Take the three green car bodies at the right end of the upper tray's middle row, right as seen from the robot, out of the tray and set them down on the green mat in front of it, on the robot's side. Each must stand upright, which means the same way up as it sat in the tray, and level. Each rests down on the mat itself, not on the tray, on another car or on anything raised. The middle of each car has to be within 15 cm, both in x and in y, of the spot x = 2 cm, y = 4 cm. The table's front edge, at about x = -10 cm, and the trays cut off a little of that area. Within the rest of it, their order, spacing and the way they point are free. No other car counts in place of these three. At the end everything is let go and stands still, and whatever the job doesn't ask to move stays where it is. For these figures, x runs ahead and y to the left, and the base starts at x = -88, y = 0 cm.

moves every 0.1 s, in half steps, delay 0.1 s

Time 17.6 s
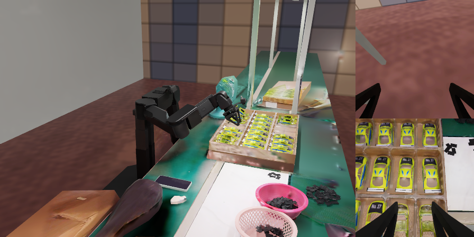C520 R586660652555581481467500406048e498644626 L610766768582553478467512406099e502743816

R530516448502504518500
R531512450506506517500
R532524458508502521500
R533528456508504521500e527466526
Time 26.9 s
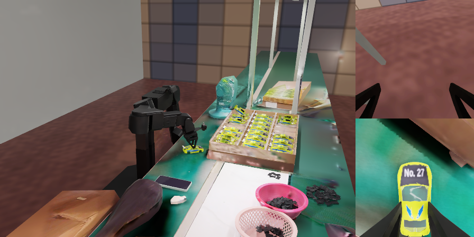C520 R523699665524597506526500403036e452633616 L610766768582553478467512407099e502743816

R492508496
R492506496
R492506496
R492506496
R492506496
R494504500
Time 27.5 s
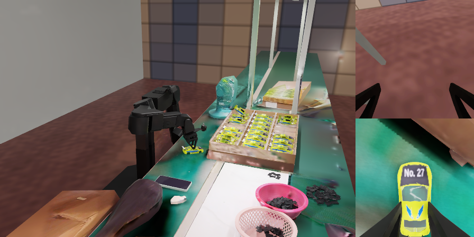C520 R523700664524597506525500403036e452633615 L610766768582553478467512407099e502743816

R496504501
R496504501
R498504501
R498504501
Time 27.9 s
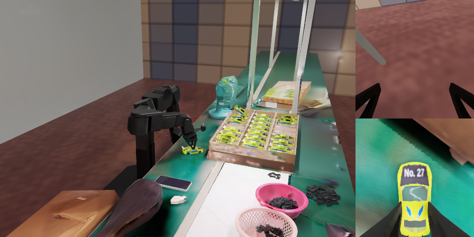C520 R522700664524597507525500403036e451634615 L610766768582553478467512407099e502743816

R498504501
R498504501
R498504501
hold
R498502501500498500514
R498502501500498500514
R499502498500500500513
hold
R503496497
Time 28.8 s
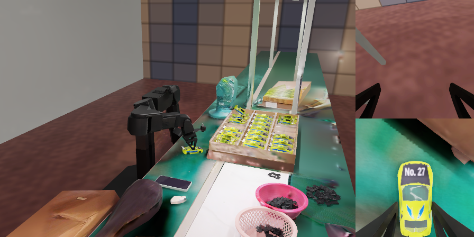C520 R522701664524597507525500403048e451634615 L610766768582553478467512407099e502743816

R503498497
R503498497
R501454497500502500500
R501412497500506500500
R519376499499508492500
R523378500499506492500
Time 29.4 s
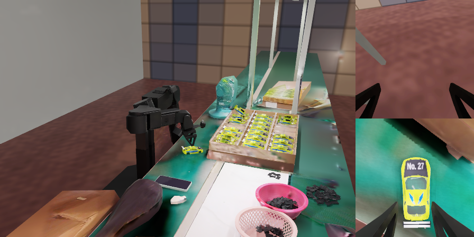C520 R520692664521597506524501403048e449631616 L610766768582553478467512407099e502743816

R554396495498510494500
R583408493497516493500
R594442495499516496500
R589468492499516496500
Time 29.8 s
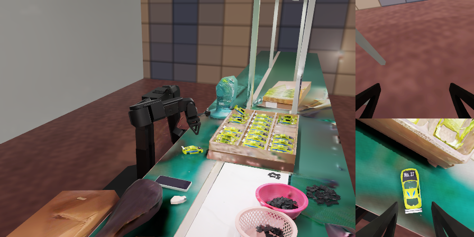C520 R529675662524597503514500401048e452624618 L610766768582553478466512407099e503743816

R581486493500514500500
R578498496501512502500e571464525
R580506496503514503500e574466528
R578506492500516504500
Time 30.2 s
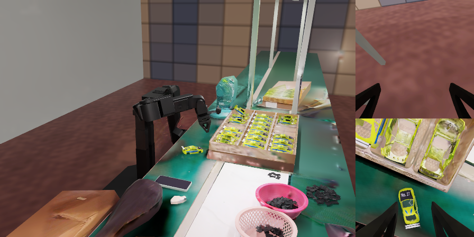C520 R543673660526597501504500400048e464619621 L610766767582553478466512407099e503743816

R583496492500516500500
R581504495501514502500
R578512496501514504500
R580510498501516502500
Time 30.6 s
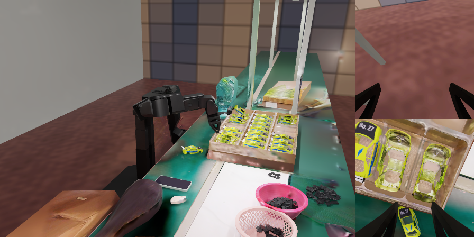C520 R558672657526596498494499400048e476616626 L610766767582553478466512407099e503743816

R580508498501516502500
R579510500501514504500
R580508498503514503500
R583508499503516501500
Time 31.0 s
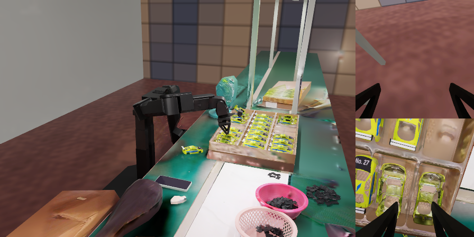C520 R572673655526597495483499401048e488615631 L610766767582553478466512407099e503743816

R580508498503516501500
R582510501503514501500
R582508501503516501500
R575508502503514501500
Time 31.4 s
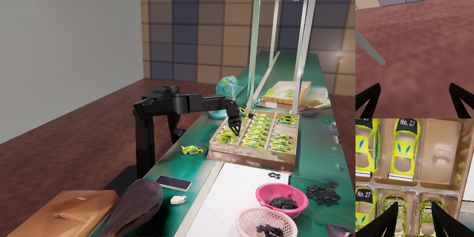C520 R586674652525596492473499404048e500617638 L610766767582553478466512407099e503743816

R554506507503508501500
R543506505503508501500
R541506506503508501500
R543508512503506501500
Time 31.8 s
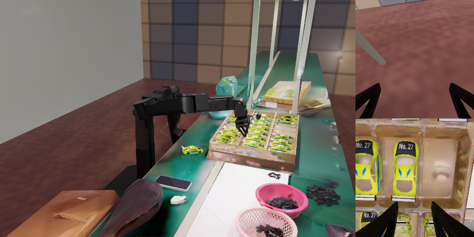C520 R596674650525597491466500406048e508618644 L610766768582553478466512407099e503743816

R537510514
R530508512501504502500
R525508510e524498529
R523508515500502500500
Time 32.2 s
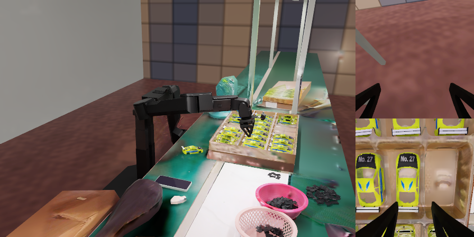C520 R601675650524597491463500407048e513619648 L610766768582553478466512407099e503743816

R522504513
R522498513500502500500
R522502513
R516508515
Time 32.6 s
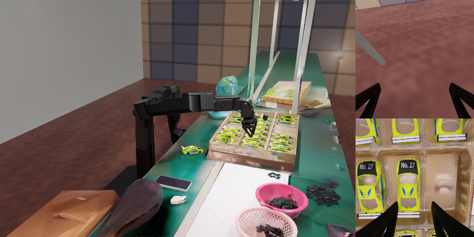C520 R604674649524596490460500408048e515619651 L610766768582553478466512407099e503743816

R510510515
R506510517
R506510517
R506508517
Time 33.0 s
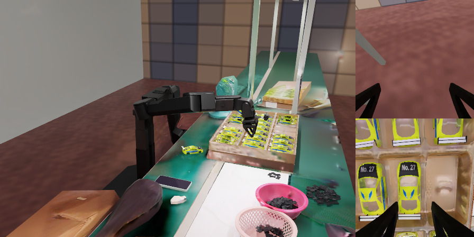C520 R605674649524597490460500408048e517619652 L610766768582553478466512407099e503743816

R506508515
R502504510
R500502504
hold
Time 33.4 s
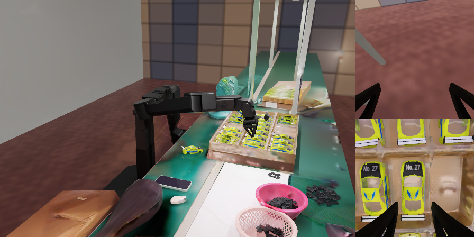C520 R606675651523597490461500408048e518620653 L610766768582553478466512407099e503743816

hold
R503518501
R505532502
R503540503
R502534506503502501500
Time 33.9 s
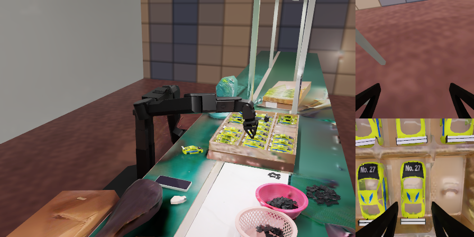C520 R606679651523597490461500408048e518621653 L610766768582553478466512407099e503743816

R504520505
R504516505
R504514505
R504516505
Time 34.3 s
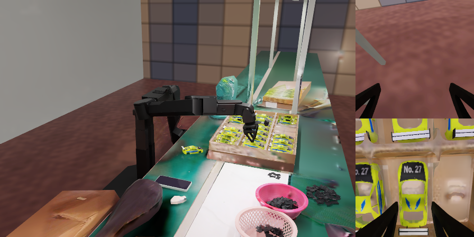C520 R606683651523597490460500408048e519624653 L610766768582553478466512407099e503743816

R504514505
R504514505
R503506503
hold
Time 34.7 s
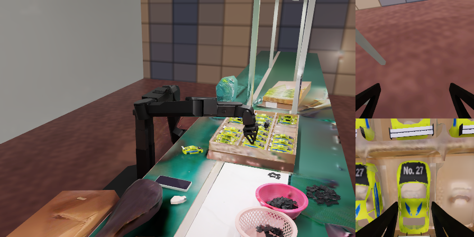C520 R607686651522597490460500408048e520625653 L610766768582553478466512407099e503743816

R503498501
R503498503
R503498503
R503498503
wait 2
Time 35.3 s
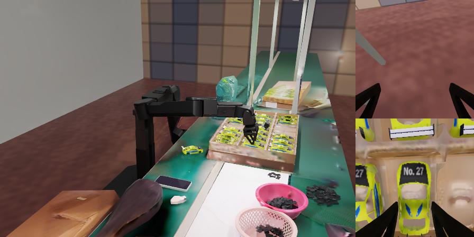C520 R607686651523597490460500408048e520626653 L610766768582553478466512407099e503743816

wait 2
R500500500500500500460
R500500500500500500460
R500502500500500500465
R500502500500500500465
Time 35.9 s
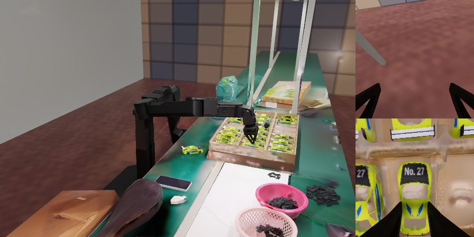C520 R607686651523597490460500408035e520626653 L610766768582553478466512407099e503743816

R500502500500500500465
R502454499
R504406499
R489376504498496494490
